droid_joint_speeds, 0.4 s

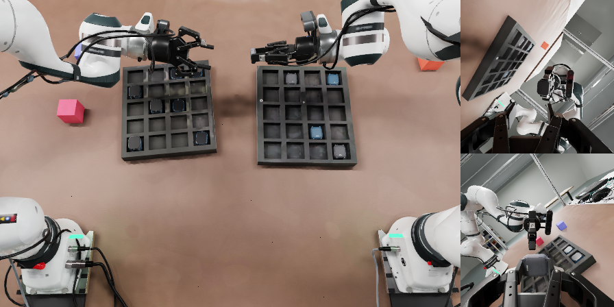R joints 24 23 0 -120 105 111 -109, 504 -63 235, 1 99 -15, 81 -9 -57, 45. L joints 5 31 -31 -115 -86 117 14, 499 70 232, -13 -98 -14, 60 -19 78, 57. Camera -91 3 1028, 34 1 -94, 0 -100 -1

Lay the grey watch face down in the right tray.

[0.09, -0.12, -0.14, 0.16, -1.23, 0.42, 0.46, 0.95, -0.18, -0.40, 0.15, -0.13, 1.00, 0.39, -0.54, 0.36]
